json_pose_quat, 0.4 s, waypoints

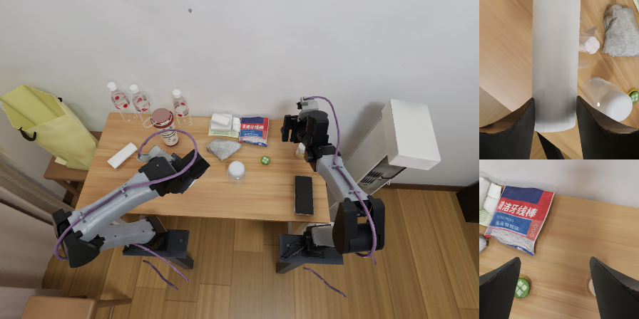R 399 -196 178, 86 25 -45, 24 -97 -10, 71. L 183 170 177, 57 21 -79, 72 -59 36, 40. Camera -171 -13 977, 47 1 -88, 4 -100 1
{"right": {"position": [0.399, -0.196, 0.178], "rotation": [0.104, -0.847, -0.076, -0.515], "gripper": 0.071}, "left": {"position": [0.183, 0.170, 0.177], "rotation": [0.047, 0.833, 0.452, 0.317], "gripper": 0.040}}

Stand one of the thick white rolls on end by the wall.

{"right": {"position": [0.398, -0.084, 0.267], "rotation": [0.301, -0.848, -0.178, -0.399]}, "left": {"position": [0.233, 0.087, 0.214], "rotation": [0.208, 0.869, 0.210, 0.397], "gripper": 0.000}}
